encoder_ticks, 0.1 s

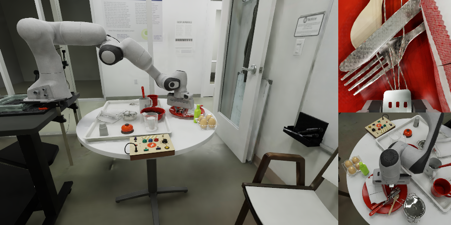R joints -2 91 17 -43 -23 132 10, 734 78 19, 0 0 -100, 75 -66 0, 28. Camera 441 -1025 441, 18 92 -35, 98 -19 0
2022,3086,2241,1554,1784,3552,2161,28

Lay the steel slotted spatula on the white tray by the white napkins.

2020,3065,2234,1523,1780,3553,2172,0
